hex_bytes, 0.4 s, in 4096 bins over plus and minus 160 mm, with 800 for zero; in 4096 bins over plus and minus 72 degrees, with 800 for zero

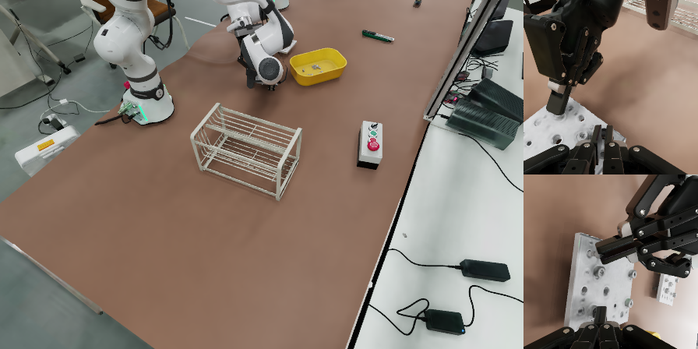R 40 813 1118, 6 64 77, 5 -77 64, 0. L -32 813 1137, 28 65 -70, -93 1 -36, 8. Camera 869, -1 81 59, 100 1 0

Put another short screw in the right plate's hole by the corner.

800800800800800800FF57E481680E800800800FFE
